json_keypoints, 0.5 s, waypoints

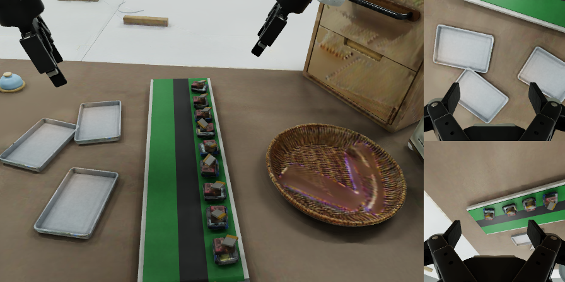R 724 -139 189, 13 42 -90, -96 26 -2, 88. L 558 256 197, 10 -22 -97, -92 -38 0, 87. Camera 6 -17 516, 75 -3 -66, -1 -100 3
{"right": {"points": [707.9, -189.0, 296.5, 776.2, -153.1, 189.8, 672.0, -124.9, 187.3]}, "left": {"points": [546.3, 283.0, 313.2, 508.2, 235.7, 196.7, 607.3, 276.8, 197.0]}}

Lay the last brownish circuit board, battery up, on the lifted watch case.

{"right": {"points": [693.0, -193.4, 300.0, 758.2, -158.1, 191.3, 653.8, -130.8, 191.1]}, "left": {"points": [546.5, 283.3, 313.3, 508.3, 235.9, 196.7, 607.8, 277.2, 197.1]}}
